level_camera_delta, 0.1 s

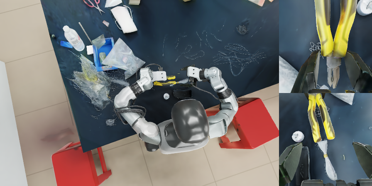R 250 923 243, -75 66 6, 10 2 100, 82. L 85 962 226, 26 97 -1, 7 -3 -100, 37. Camera 1041, 1 99 17, 100 -1 0

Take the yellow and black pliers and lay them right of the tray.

R487504500500492500500 L505495506503499500463
